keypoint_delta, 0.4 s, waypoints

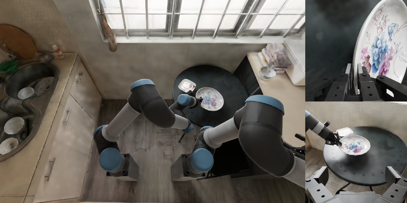R 687 743 209, -38 47 80, 90 0 43, 85. L 370 1054 587, 60 75 30, 67 -67 33, 8. Camera 1828, 0 87 50, 100 0 0

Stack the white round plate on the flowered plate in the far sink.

R500500500496500498504500502 L390407507493504503503494507
